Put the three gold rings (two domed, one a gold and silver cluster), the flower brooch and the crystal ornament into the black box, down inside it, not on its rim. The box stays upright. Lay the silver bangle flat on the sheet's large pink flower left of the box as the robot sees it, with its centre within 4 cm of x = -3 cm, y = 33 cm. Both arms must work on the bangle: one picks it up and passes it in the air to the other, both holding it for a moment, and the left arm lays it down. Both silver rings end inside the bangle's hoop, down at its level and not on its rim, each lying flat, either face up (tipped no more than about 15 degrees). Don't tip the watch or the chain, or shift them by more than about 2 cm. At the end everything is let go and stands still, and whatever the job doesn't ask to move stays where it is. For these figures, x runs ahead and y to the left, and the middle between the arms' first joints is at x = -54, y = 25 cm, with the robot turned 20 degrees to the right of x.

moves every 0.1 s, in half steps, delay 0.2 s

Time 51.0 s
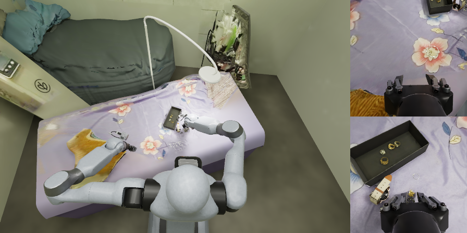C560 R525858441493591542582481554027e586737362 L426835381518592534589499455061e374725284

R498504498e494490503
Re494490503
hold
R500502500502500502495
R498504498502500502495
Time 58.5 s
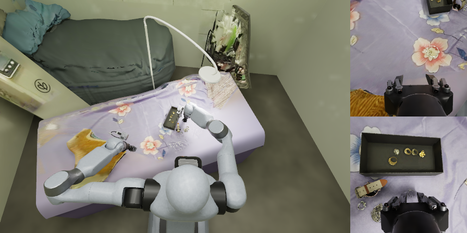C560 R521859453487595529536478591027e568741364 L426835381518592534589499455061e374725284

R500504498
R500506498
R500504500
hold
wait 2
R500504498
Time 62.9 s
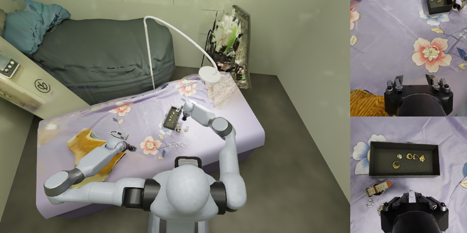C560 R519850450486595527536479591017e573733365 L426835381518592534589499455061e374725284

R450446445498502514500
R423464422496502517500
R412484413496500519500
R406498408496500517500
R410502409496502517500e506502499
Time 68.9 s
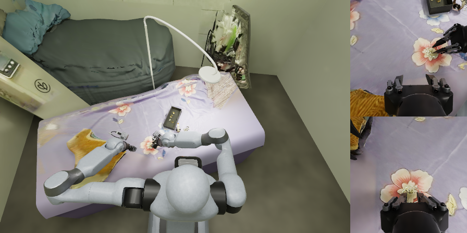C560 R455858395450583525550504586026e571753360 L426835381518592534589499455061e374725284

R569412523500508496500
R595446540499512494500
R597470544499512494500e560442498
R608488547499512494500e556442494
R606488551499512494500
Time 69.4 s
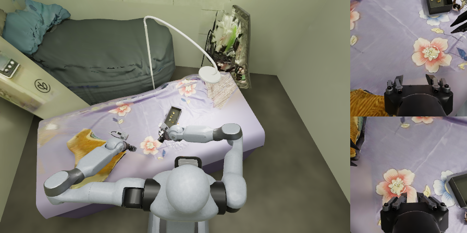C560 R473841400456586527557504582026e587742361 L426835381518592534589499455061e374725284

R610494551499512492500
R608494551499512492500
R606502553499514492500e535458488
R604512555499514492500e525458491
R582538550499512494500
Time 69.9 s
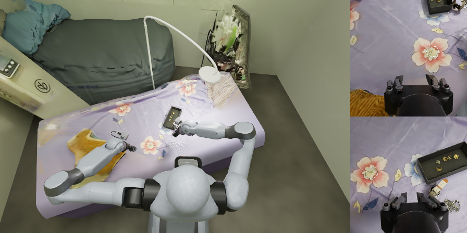C560 R501841412465589529566502575026e600733358 L426835381518592534589499455061e374725284

R563564544499510494500
R529566523500506496500
R506554515e465506514
R493524509e471492513
R499502510
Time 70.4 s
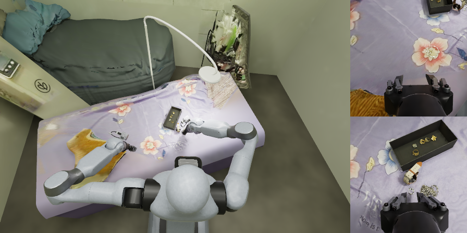C560 R517854420472591530572499569026e601733358 L426835381518592534589499455061e374725284

R497490512
R495492509
R495494507
R495494507
R494494505
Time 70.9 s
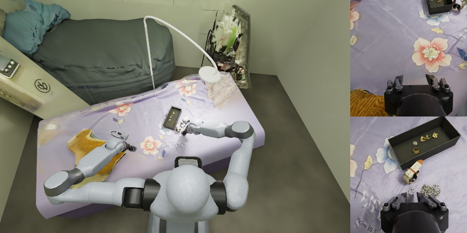C560 R517856421472591530572499569026e598732359 L426835381518592534589499455061e374725284

R496496502
hold
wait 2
R494506501
R492516501
R494524501
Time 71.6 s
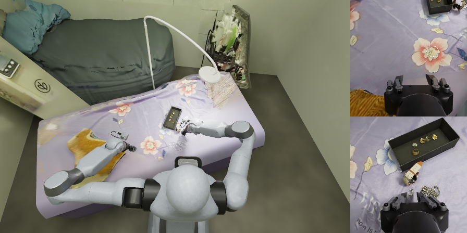C560 R517856421472591531572499569026e597732359 L426835381518592534589499455061e374725284

R500524500e481500506
R502520500e481494508
R502514502
R502508504
R500508500
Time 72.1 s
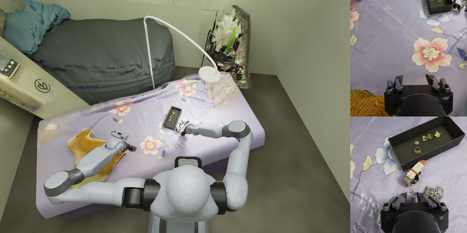C560 R516860421472591531572499569026e594733360 L426835381518592534589499455061e374725284

R500508498
R500506496
R502506496
R502506496
R502506496
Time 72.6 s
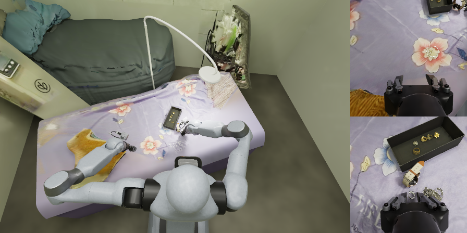C560 R515861422472591531572499569026e593733361 L426835381518592534589499455061e374725284

R502506496
R501506494
R501506494
R501504494500502500495
R503502494500502500495
R503502494498500500495
R504502496498500500495
R504502498498500498495
R506502499500500498495
R506502499500500500495
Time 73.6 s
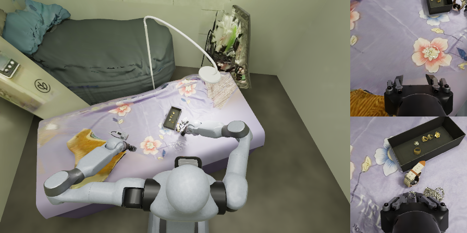C560 R515861422471591531572499569018e593733361 L426835381518592534589499455061e374725284

R506502499500500500495
R506502499500502500495
R504502500500502498508
R504494498
R504486496
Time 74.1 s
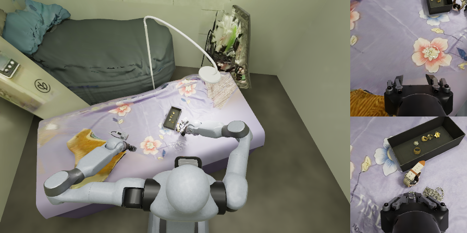C560 R515861422472591531573499569016e594733360 L426835381518592534589499455061e374725284

R504468496
R506454499e510456499
R504454500e508454499
R504460500
R504478500
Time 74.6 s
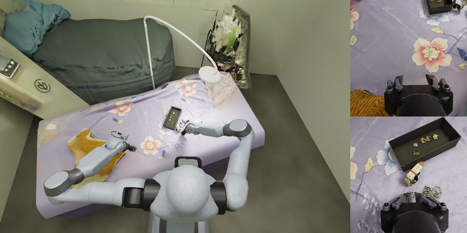C560 R516855421472591531573499568016e595728360 L426835381518592534589499455061e374725284

R502490502
hold
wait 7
R499480494500498502500
R499460486
R467448471502496504500
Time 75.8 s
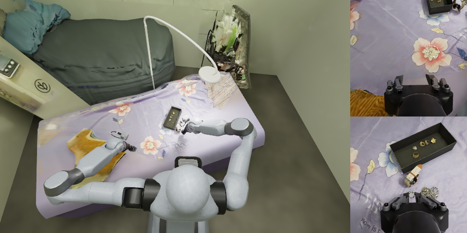C560 R516851420472591531573499569016e596724360 L426835381518592534589499455061e374725284

R433448453503492506500
R401468440501490508500e469486511
R387486442503492508500e452504517
R383498438503490506500
R383502436501492506500
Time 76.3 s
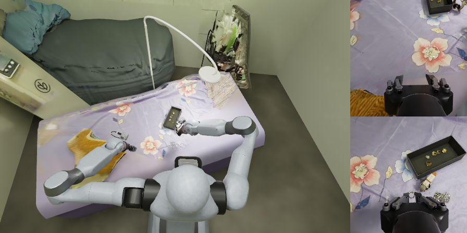C560 R503840412468589532570500571016e595720360 L426835381518592534589499455061e374725284

R383502438501492506500
R381502438503492508500e449558510
R386522446503492508500e448580506
R388544448499492508500
R414568471500494504500
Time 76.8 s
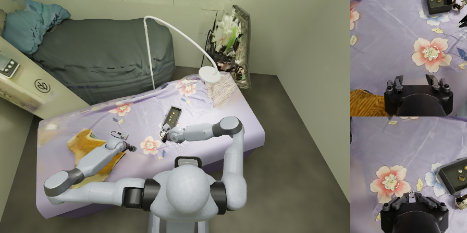C560 R474840398461586532565501576016e580728364 L426835381518592534589499455061e374725284

R439582492e450592487
R470574503500500502500e476586482
R482558502
R490526505
R496510500
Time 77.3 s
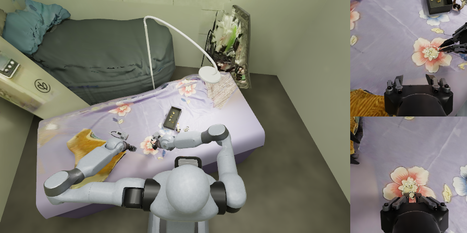C560 R458856393457585531562503579016e569747363 L426835381518592534589499455061e374725284

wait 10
R498500498
R496502498
R494508501
R494512503e499528492
R496512502e503530490
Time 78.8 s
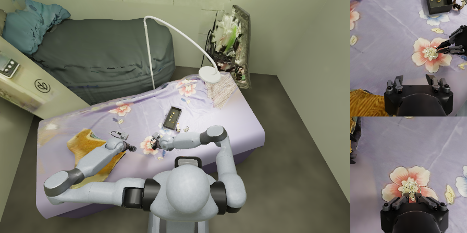C560 R456859393457585531562503578016e567749362 L426835381518592534589499455061e374725284

R500512500
R503508506
R502506504
hold
Re504510496
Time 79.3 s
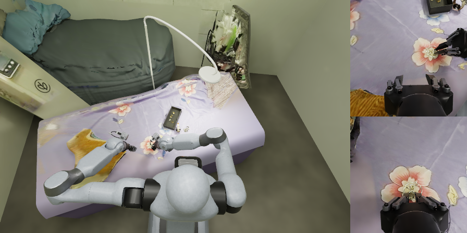C560 R455861393457585531562503578016e567754360 L426835381518592534589499455061e374725284

Re504510496
hold
R504500502
R504500502
hold
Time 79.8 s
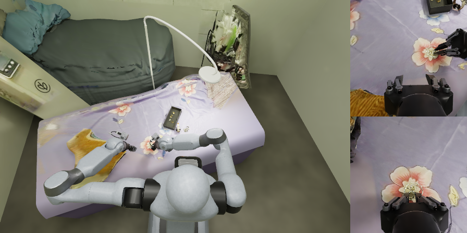C560 R455862393456584531562503579016e567755360 L426835381518592534589499455061e374725284

hold
hold
R502500500500500498514
R502500500500500500507
R506484497
R510470495
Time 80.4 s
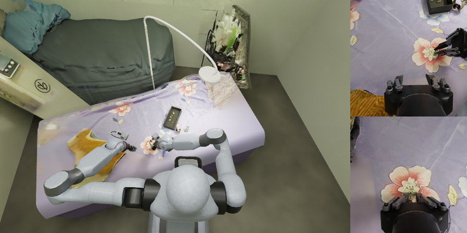C560 R455861393457585531562503578022e568754360 L426835381518592534589499455061e374725284

R522448484
R537438472
R554444458e574478498
R559452449e576482492
R547466455
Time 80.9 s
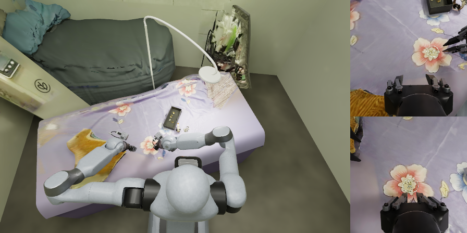C560 R464851389457585532563503578024e577750361 L426835381518592534589499455061e374725284

R531470467
R514482482
R503492494
hold
hold
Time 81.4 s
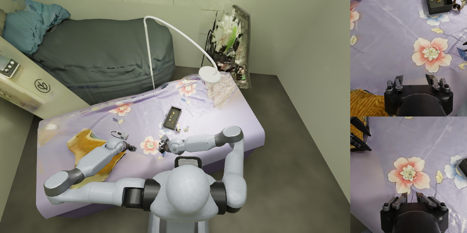C560 R472846382457585531562503578024e588747359 L426835381518592534589499455061e374725284

hold
hold
hold
hold
hold
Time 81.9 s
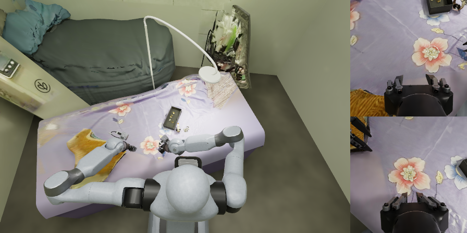C560 R472845382457585531562503578024e588747359 L426835381518592534589499455061e374725284

hold
hold
hold
hold
hold
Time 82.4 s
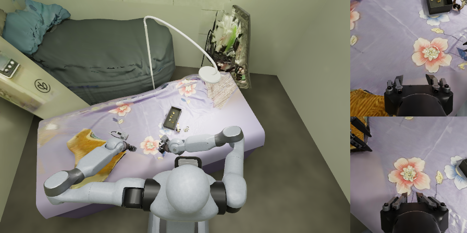C560 R472845382457585531562503578024e588747359 L426835381518592534589499455061e374725284

hold
hold
hold
hold
hold
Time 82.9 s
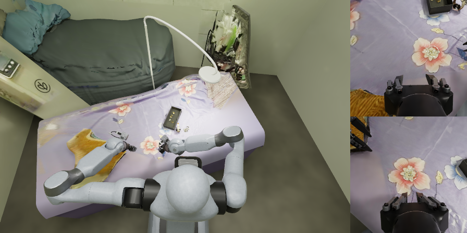C560 R472845382457585531562503578024e588747359 L426835381518592534589499455061e374725284

done
